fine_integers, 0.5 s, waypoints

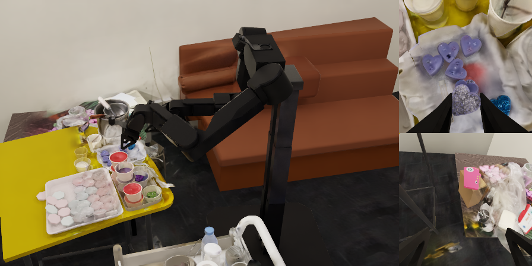R 602 -267 -58, 83 -9 -56, -2 -99 13, 99. L 691 76 67, 48 0 -88, -2 -100 -1, 34. Base. Camera 510 1690 1216, -7 -82 -56, -100 9 0
60188,-26720,-5751,26680,651,14154,9912,69067,7621,6741,-30392,427,-7713,3409,0,0,0

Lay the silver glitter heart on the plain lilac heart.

60186,-26730,-5761,26681,655,14133,9912,69578,7643,5748,-30388,451,-7749,2349,-1,0,5
